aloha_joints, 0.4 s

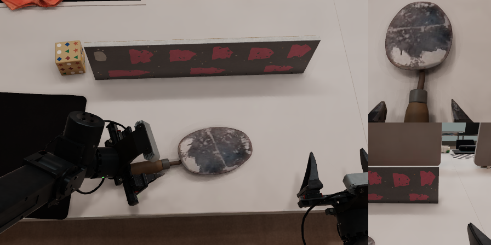R joints 6 2 2 1 2 1, 246 -286 163, 100 6 -1, 6 -100 -3, 87. L joints -25 90 42 0 35 34, 282 48 60, 21 -76 -61, -96 -28 2, 57. Camera 7 6 856, 41 -3 -91, -3 -100 1
[-0.439, 1.570, 0.732, -0.008, 0.607, 0.591, 0.66, 0.100, 0.042, 0.032, 0.017, 0.036, 0.025, 1.00]

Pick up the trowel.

[-0.451, 1.640, 0.665, 0.155, 0.578, 0.550, 0.65, 0.100, 0.042, 0.032, 0.017, 0.036, 0.025, 1.00]
